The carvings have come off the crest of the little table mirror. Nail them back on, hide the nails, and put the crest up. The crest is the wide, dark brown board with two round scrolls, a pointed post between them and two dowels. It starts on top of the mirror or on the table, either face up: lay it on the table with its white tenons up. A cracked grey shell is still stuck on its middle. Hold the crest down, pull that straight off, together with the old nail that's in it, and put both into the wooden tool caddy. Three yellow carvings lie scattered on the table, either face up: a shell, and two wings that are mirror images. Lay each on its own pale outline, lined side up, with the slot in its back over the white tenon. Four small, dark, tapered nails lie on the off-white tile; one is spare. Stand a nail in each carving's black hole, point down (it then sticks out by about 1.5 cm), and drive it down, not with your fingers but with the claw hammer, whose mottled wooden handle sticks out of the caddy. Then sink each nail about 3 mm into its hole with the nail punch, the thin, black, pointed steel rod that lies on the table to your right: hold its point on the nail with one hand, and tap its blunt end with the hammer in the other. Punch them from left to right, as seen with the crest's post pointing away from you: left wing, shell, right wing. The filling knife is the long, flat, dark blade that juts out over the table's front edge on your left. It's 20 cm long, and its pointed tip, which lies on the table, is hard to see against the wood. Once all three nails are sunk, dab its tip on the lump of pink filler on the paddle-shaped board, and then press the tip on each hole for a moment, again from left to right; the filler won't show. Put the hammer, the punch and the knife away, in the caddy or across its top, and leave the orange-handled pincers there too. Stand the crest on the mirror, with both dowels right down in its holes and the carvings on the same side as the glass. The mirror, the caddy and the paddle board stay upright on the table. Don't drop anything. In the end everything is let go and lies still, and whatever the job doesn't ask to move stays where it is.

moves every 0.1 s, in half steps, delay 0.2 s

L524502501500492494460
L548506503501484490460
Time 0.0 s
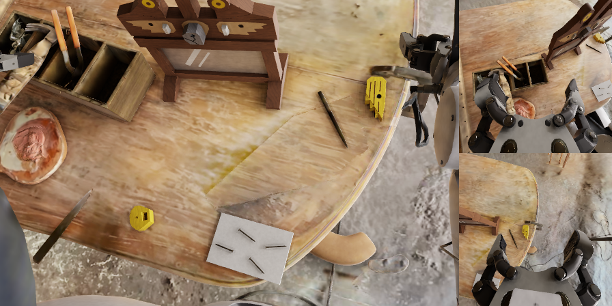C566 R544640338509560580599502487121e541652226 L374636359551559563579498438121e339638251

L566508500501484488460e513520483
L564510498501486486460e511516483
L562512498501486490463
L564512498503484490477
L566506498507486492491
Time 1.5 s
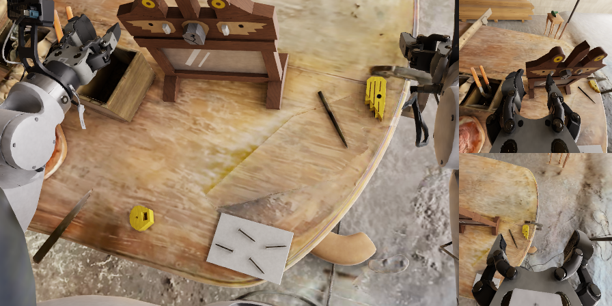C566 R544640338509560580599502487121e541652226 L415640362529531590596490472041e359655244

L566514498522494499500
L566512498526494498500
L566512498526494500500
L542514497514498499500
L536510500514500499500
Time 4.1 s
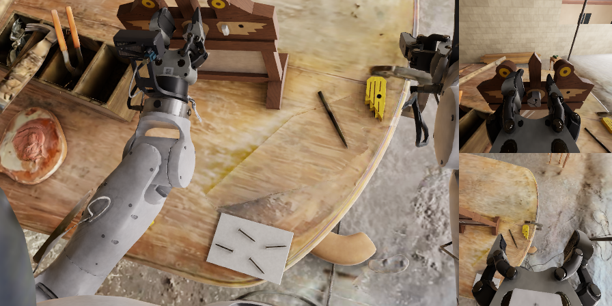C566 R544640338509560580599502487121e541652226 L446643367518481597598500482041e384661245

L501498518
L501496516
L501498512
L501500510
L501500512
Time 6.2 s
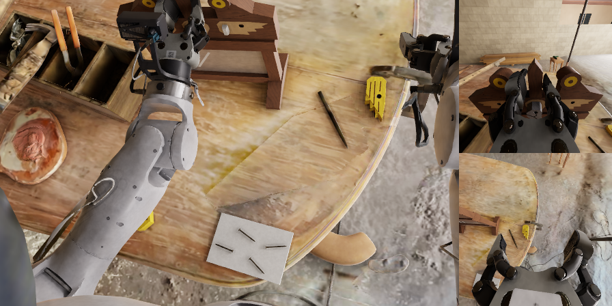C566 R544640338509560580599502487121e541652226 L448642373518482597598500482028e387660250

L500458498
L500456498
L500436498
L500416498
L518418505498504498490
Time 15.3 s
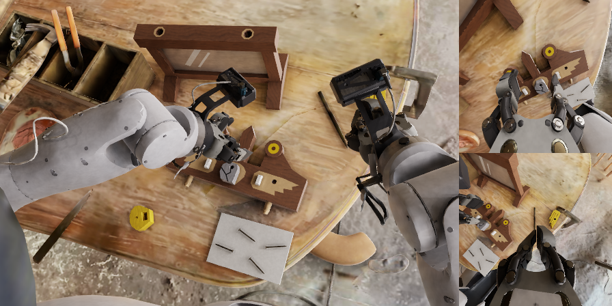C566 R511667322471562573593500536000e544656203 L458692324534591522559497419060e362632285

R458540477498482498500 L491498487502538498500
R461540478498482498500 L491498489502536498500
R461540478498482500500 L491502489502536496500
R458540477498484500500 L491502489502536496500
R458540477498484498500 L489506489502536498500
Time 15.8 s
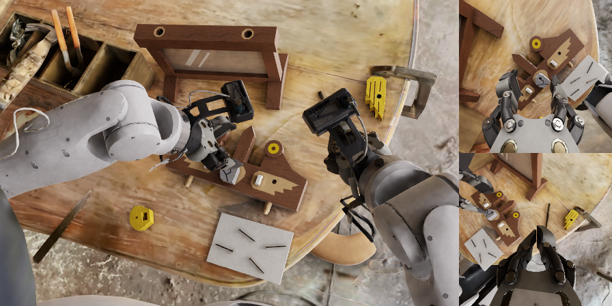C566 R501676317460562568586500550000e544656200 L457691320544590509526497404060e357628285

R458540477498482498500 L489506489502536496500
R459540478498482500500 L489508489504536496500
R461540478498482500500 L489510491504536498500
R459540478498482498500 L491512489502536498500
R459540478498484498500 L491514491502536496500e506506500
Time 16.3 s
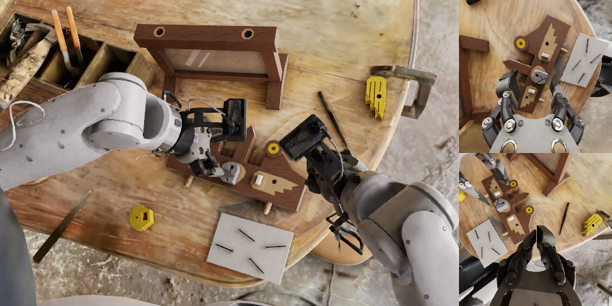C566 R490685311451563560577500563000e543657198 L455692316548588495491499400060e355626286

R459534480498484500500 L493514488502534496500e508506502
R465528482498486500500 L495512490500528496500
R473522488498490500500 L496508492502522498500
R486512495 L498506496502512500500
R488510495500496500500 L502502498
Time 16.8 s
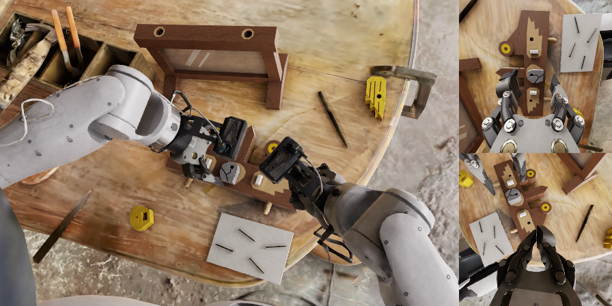C566 R482693307445564553569500572000e542657198 L453694313547586483465501406060e356626287

R486510495500494500500 Le501480512
R484512493500494500500 Le499476514
R488510495500494500500 L494502502
R488510495 L496502500
R490508497500496500500
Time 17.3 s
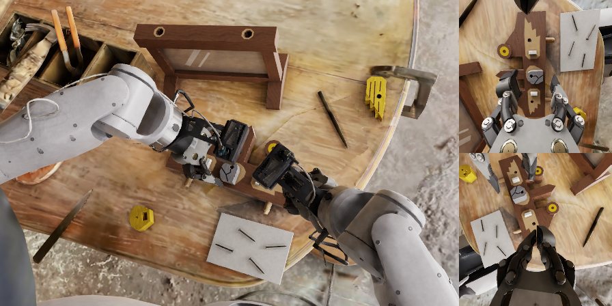C566 R479696305442565550565500576000e541658199 L453695313547586482462501408060e356623288

R488508495
R492506496500496500500 Le499476512
R494504498 Le499478512
hold
hold
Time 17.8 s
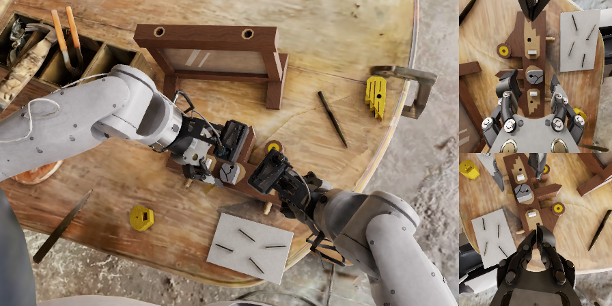C566 R477697304441565548563500577000e541658199 L453695313547587482462501408060e356622289

hold
hold
hold
hold
hold
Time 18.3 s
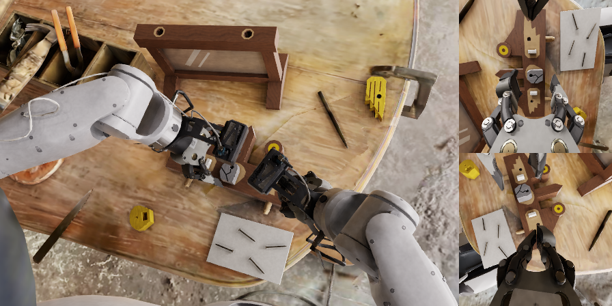C566 R477697304441565548563500578000e541658199 L453695313547587482462501408060e356621290

hold
R500510502 L500514502500498500491
R500518502 L500526502500498500491
R502516500 L500526500498500500494
R500512500 L502522498
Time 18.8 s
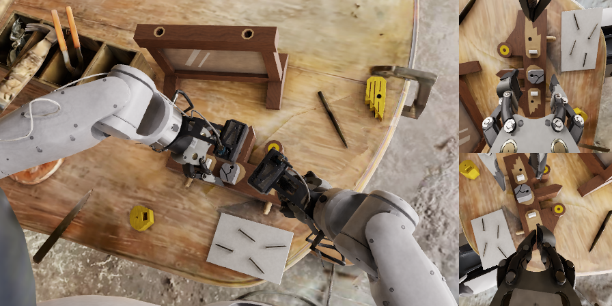C566 R476699304441565548563500578000e541658200 L453697314547587483463502407053e356621290

R500512500 L500520500e506494508
R500514500 L500520498e504490508
R500512500 L498518502
R500508500 L500512502
R500506500 L500512500
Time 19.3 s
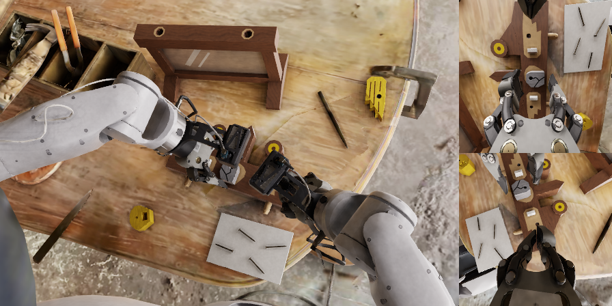C566 R476702305441565548563500578000e540658200 L453701314547586482462501407052e358621290

R500508498 L500514498
R500506498 L500512498e504490508
R502508496 L500506498e503486510
R502508496
R502506498 L500500502500498502460
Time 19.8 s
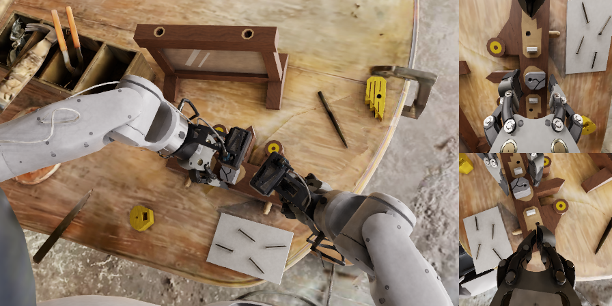C566 R476703305441564548563500578000e540658200 L453704313547586481462501407052e358621291

R502504498 L500500500500498500460
R502504498 L500500500502500500460
R502504498 L500502500500500500460
R502504498 L500502500500500500460
R502504498
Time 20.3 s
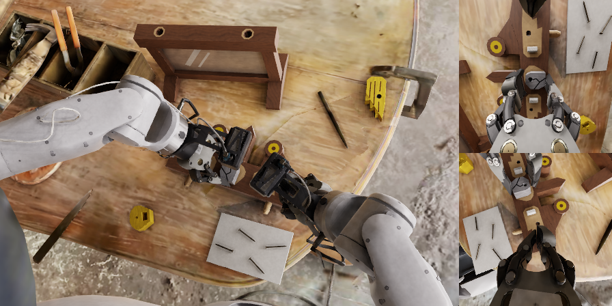C566 R476703305440564548563500578000e540658200 L453704313547586482463501407040e358620291

R502504498
R502504498
R502504498
R502504498
R502504498
R502504498
R502504498
R502504498
R502504498
R502504498
R502504498
R502504498
R502504498
R502504498
R502504498
R502504498 L500492500
R502504498 L500484500
R502504498 L500478500
R502504498 L502472502
R502504498 L502460504
R504506498 L502448504e491466511
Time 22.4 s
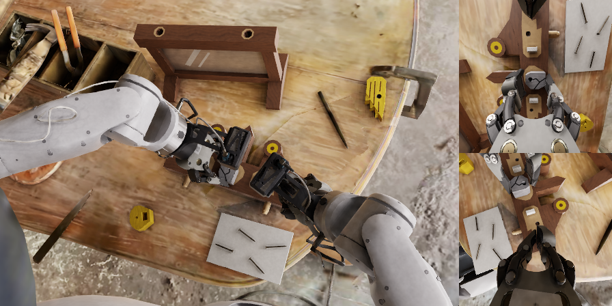C566 R476703305440564548563500578000e540658200 L453702313546587482463501407040e358619292

R504506498 L504462506e495472508
R504508498 L502482506
R504510498 L500494504
R504510498 L500494502
R504508498 L500494502
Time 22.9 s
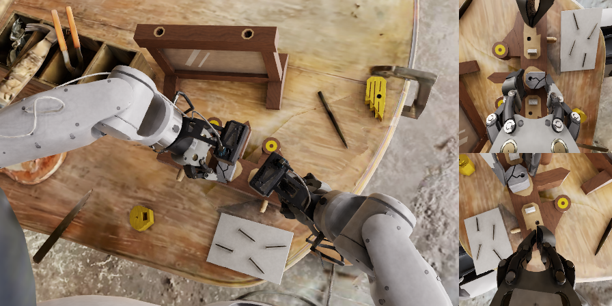C566 R476702305440563549563500578000e540658200 L453696313547587482463501407039e357615293

R504508498 L500494504
R504510496 L500494504
R504510496 L500496502
R506508496
R504508496
R504510496
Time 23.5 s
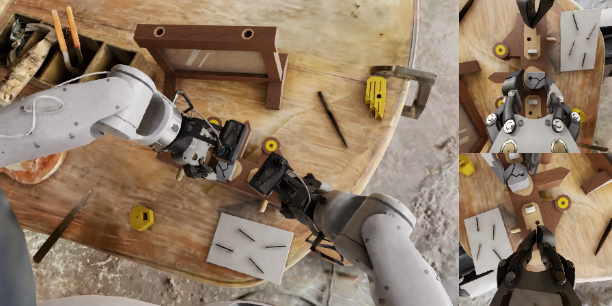C566 R476702305440563549563500578000e540658200 L453695313547586482463501407039e356615293

R506510498
R504508496
R504500496 L498506502
R506494496 L496514502
R504486498 L494520502
R502476502 L494520498
R485476513509502511500 L496520494
R473484522517502519500 L496522492
R465494520517500521500 L496524492e506496506
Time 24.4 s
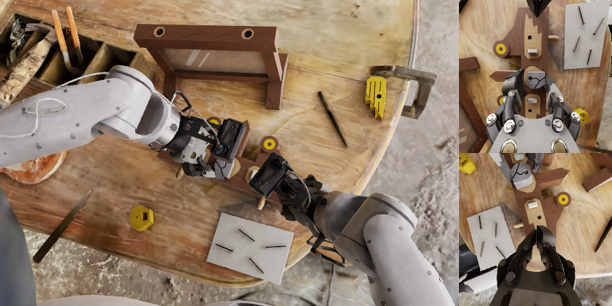C566 R476700305439562549563500577000e540658199 L451698315547586483463502407039e356616292

R465496518515500521500 L496524494e508494507
R477494511509500513500 L498514496
R481496511509500511500 L502506496500500502514
R477492515513500515500 L504504494498500500511
R477496511511500513500 L504504492498502500509
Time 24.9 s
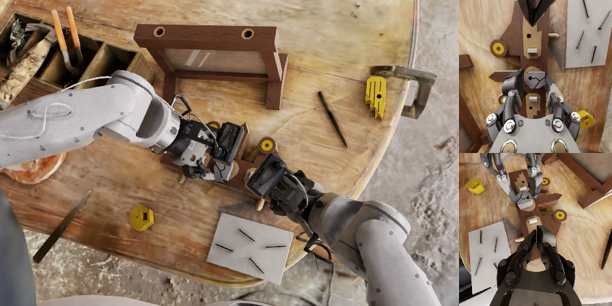C566 R469699309432547556563500577000e537660198 L450701315547587483464502407040e357615293

R486496507504500508500 L502506492
R490498507502500506500 L500506492
R492502506504500506500 L498506494e504486508
R492502506504500504500 L498504496e504484508
R494498504 L500506500
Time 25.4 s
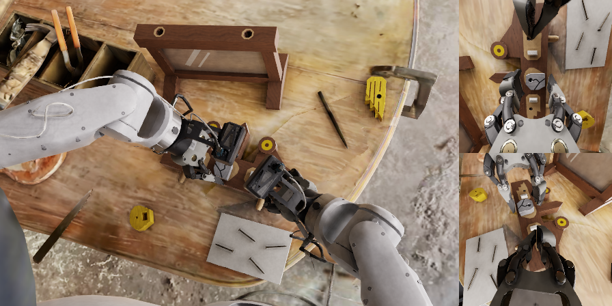C566 R466700310429540558563501577000e535661199 L451702314547586482463501407049e357615293

R496496504 L502512500
R498496504 L502514498
R498496502 L502508500
R498496502
R498496502
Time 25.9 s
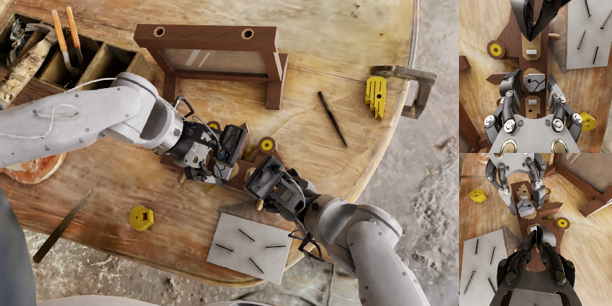C566 R466701310429538558563500577000e534661199 L451704315547586482463501407049e358615294

R498496502
R500496502
R500496502
R500496502
hold
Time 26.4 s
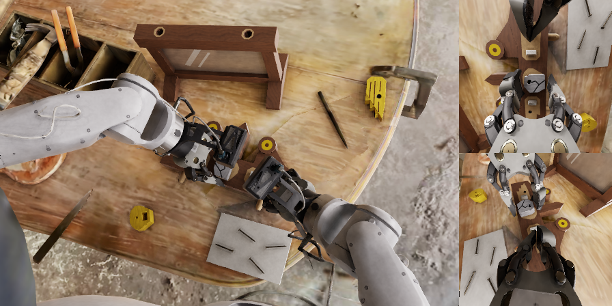C566 R466701310428538558563500577000e534661199 L451704314547586482463501407049e359614294

hold
R496498506 L496498502
R493500510 L492498506
R493504508 L491500509
R496508502 L492500506500500500460
R500508500 L496500504500502500460
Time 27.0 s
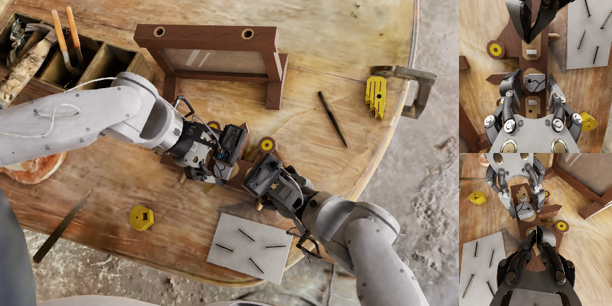C566 R465700312428538559563500577000e533661200 L450704315547586482463501407049e359614294

R500506498 L496500504502500500460e502486506
R500508498 L498500504502500502460e502484508
R500508498 L496500502500500502460
R500506498
R500506496
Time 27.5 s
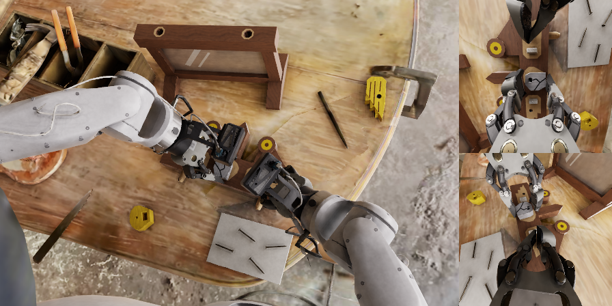C566 R464701312428537559564500577000e533662201 L450704315547586481462501407042e359612295

R502508496
R502506496
R500506498
R500506498
R500506498
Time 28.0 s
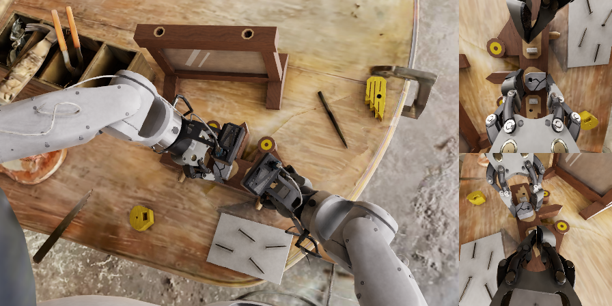C566 R464701312428537559564500577000e533662201 L450704315547586481462500407042e358613295

R500506498
R502506498
R502506498
R502506498
R502506498
R502506498 L500496500495500486490
R502506498 L500492500488500473490
R502506498 L500488502491498481490
R502506498 L502484500498498494490
R502506498 L504480500
R502506498 L504478502
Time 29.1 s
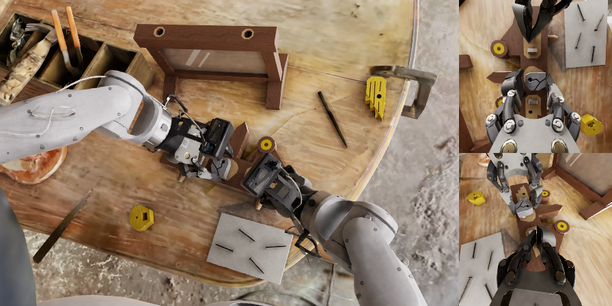C566 R464701312428537559563500577000e533662201 L449702316556580477463500407042e356613293

R502506498 L506466502e496472508
R502506498 L506454500e495466508
R502506498 L504468500
R502506498 L502492496
R502506498 L502502492
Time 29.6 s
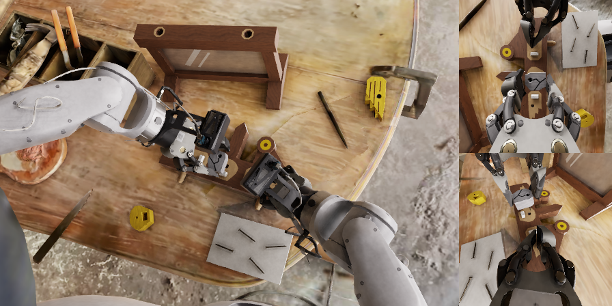C566 R464701312428537559563500577000e533662201 L449695317557579479463501407042e354608294

R502506498 L504500494
R502506498 L504500494
R502506498 L504500494
R502506498 L504500494
R502506498 L502500496
R502506498
R502506498
R502506498
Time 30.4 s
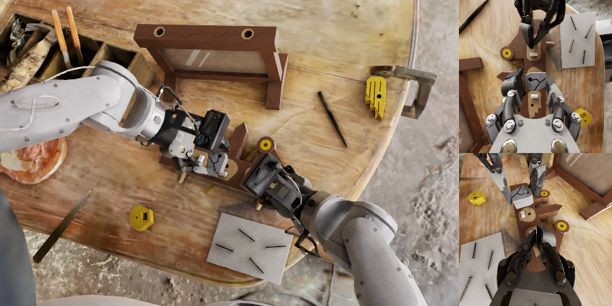C566 R464701312428537559563500577000e533662201 L449695316557579478463501407042e354607294

R502506498
R502506498
R508476504498502500500 L485494513496488502490
R516448507496506498500 L468488526494476506490
R515442511500506500500 L470490526498480506490
R523462523498512500540 L470486526498478508490
R540486530492520498540 L462484530497470510490
R548488535492522498540 L452480539497466510490
R544488535492522498526 L454480537495468510490
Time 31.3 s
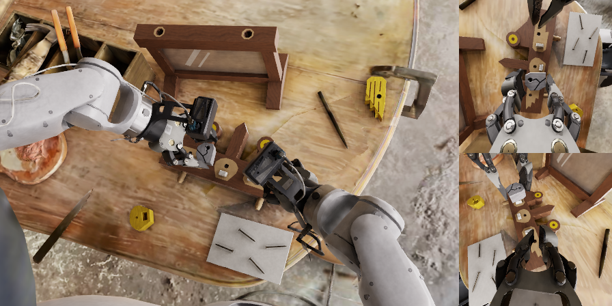C566 R469696314434543561569503572020e534661200 L443692321556582485481495402042e350605292

R546488539492524496513 L454480537495468510490
R544486539492522496505 L454480539496468508490
R544486539492522498500 L454480539497466510490
R546486539492524498500 L454478539497466510490
R546490539492524498500 L458476537496468508490
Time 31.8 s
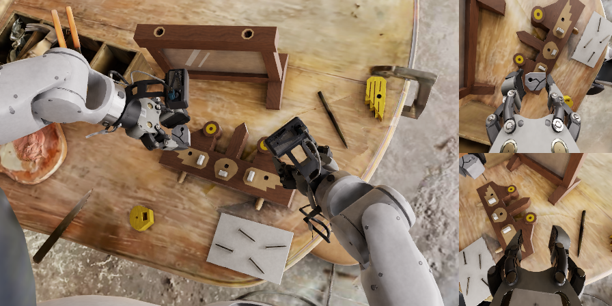C566 R482697322449553568582506556055e532662202 L431688330550586497511490401042e344601288

R544490539492522496500 L456476539497468510490
R546490539490522497500 L456476539495466510490
R546488539492522498500 L456476539496466508490
R547488541492522498500 L454478539497466510490
R546490539492524496500 L454478539497468510490
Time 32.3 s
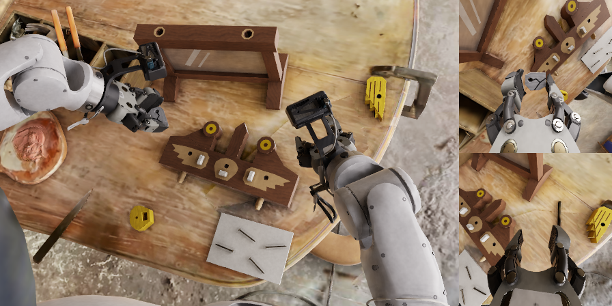C566 R494698330466563570592508537055e530662208 L420684338541591507541488410042e340597286

R547488541492524496500 L456476541496468508490e494502494
R544490539492522496500 L452478541497466510490e496504494
R547490541492522496500 L454480537495466508490
R546490539492522496500 L454480537495466508490
R547490541492522496500 L452478539497466510490
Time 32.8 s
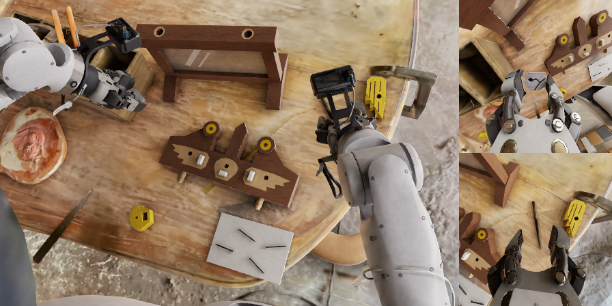C566 R508699339485572568599506515055e527661218 L408679348529595513569489428042e339596285

R547490541492522496500 L456476539497466510490
R545490541492522496500 L460478539495468508490
R544490539490524499500 L458478539496468508490
R544490539490524499500 L456478539497466510490
R547488541492522496500 L458476537495466510490
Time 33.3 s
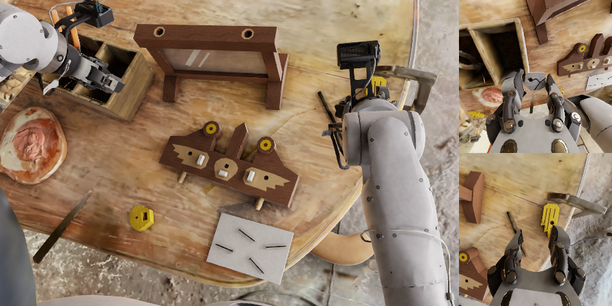C566 R519701346500579561600503496055e526658228 L397675356516597515587493451042e340595286

R526488528498512498500 L460488539496468508490
R505486516 L460502537496468508490
R496490508 L473528522496480506490
R498490508 L487548511498490502490
R498490508 L494556500
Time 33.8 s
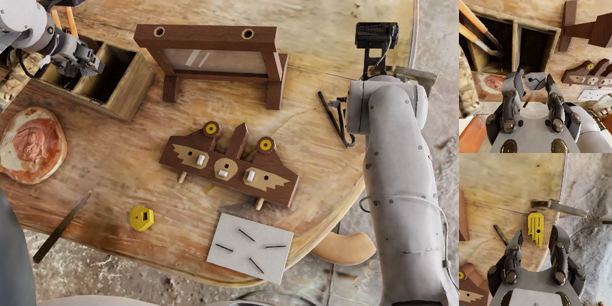C566 R527701351509582556599500484055e525654237 L387673365504599515597500477042e344595290

R498490508 L496548498
R498492506 L500538498
R498494504 L498522498
R498496502 L498518498
L500518500
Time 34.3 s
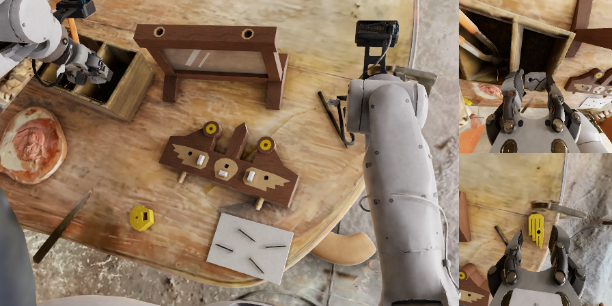C566 R527700351509582557599500484055e525654237 L386685365503599514598500480042e347599291

L500518500
L498516500
L498514500
L500516498
L500516500
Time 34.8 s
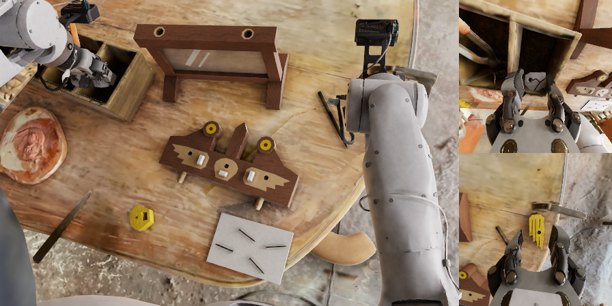C566 R526699352509582557599500484055e525654237 L386688366503599514598500480042e348600292

L500512500
L498504500
hold
hold
hold
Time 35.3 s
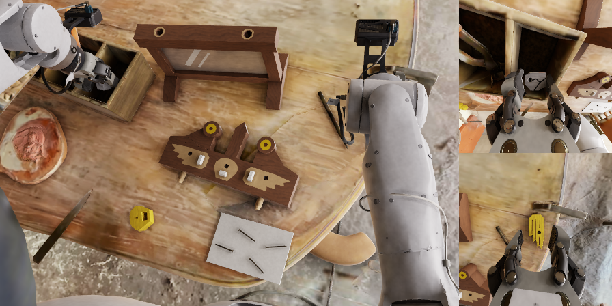C566 R526699351509582557599500484055e524654237 L386691366503599514598500480042e350601292

R500516500 L500496502496486500490
R500532500 L502492506490470501490
R500544496 L507486510488464501490
R500544496 L509484511490464501490
R500534498 L507488512492464498490
R498526498 L509492509492464498490
R498512498 L506496506490464499490
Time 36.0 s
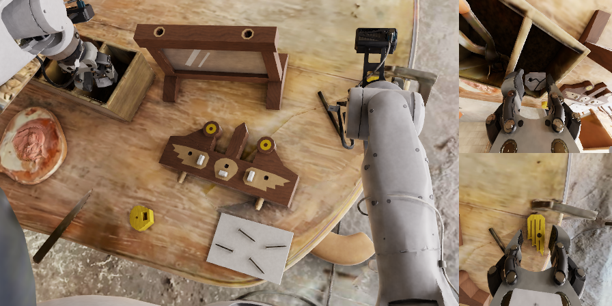C566 R527706352509581557599501484055e523654237 L386689366499600506600500507042e354602295

R498506498 L508498505490466497490
R500502498498500500460 L506498506492464496490
R500502498498500500460 L506502504492462496490
R500502500498498500460 L508506500492464495490
R500502500500498500462 L508510500492464495490
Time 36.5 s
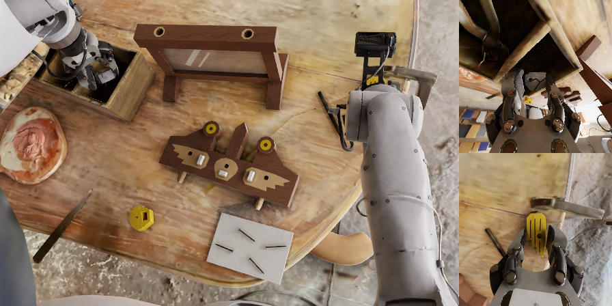C566 R527709352509582557599501484041e523655237 L388688368500600497592501539042e361604298

R500502498500500500462 L506516500494464496490
R500502498500500500462 L504518500496466496490
L504512498498478496490
L502510498498490498490
L502512500
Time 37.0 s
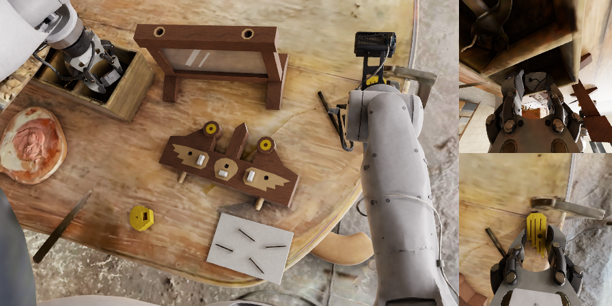C566 R526709352509582557599501484040e523654237 L389691367506600493576501565042e364607299

L502514500
L502514500
L502512500500498500490
L502508500
hold
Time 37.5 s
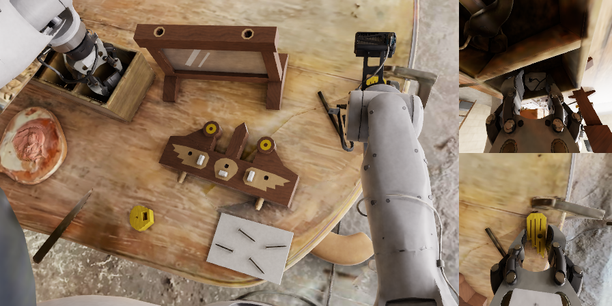C566 R526709352508582557599501484040e523654237 L389694367506599492574501567042e366609299

hold
hold
R494472496500496500490 L500500500500498500514
R486442493500490500490 L500500500500498500510
R488438501502490498490 L500500500500500500508
R474458498502480498490
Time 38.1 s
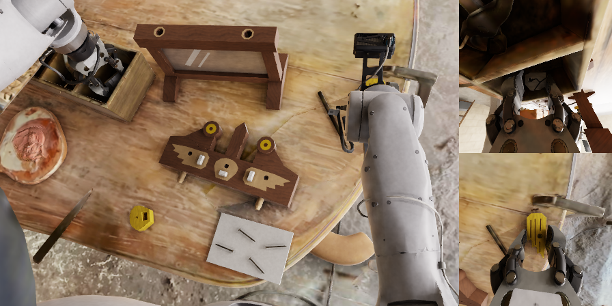C566 R525706350507583556599501486040e524655236 L389695367506599492573501568046e366609299

R457474489502468500490
R449478483502462500490 L500480500
R451482479502462498490 L500460500
R455484481502466498490 L498436502
R461488482500470500490 L494426502
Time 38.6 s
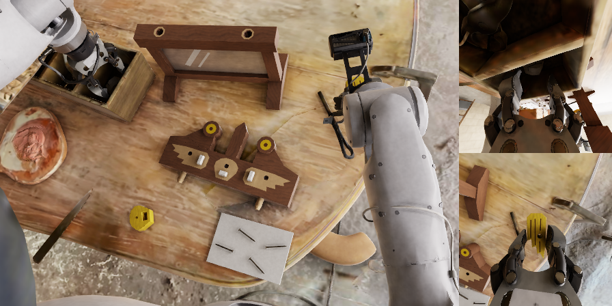C566 R514698346491582556599500515040e528655233 L390692367507599491573501568051e365606299

R471490488500476500490 L484434505
R467488484502474500490 L489448489502510504521
R457486479502468500490 L498456470500520502521
R452488473500466498490 L505474456498530500514
R452490471500466498490 L509494447498534500500
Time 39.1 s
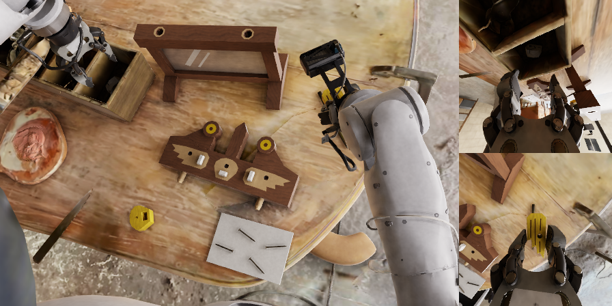C566 R504697341476582552591501541040e530655231 L390678364506599491577501563069e360592299

R452490471502468500490 L508506441496534500500
R456490469502468500490 L506506441496534500500
R456494467500468500490 L509506443498534500500
R456494467500470500490 L509508443498534500500
R456494467502472500490e520492497 L509510443498534500500e485480489
